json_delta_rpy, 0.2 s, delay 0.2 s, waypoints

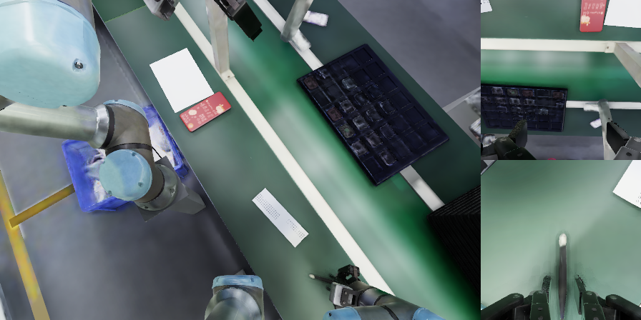R 311 -278 25, -9 11 -99, 75 66 1, 29. L 375 315 425, 49 -2 -87, 0 100 -3, 88. Camera 175 11 765, 14 22 -96, 84 -54 0

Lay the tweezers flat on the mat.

{"right": {"position": {"x": 0.0, "y": 0.2, "z": -4.0}, "rotation": {"roll": -0.1, "pitch": -0.1, "yaw": -0.1}}}
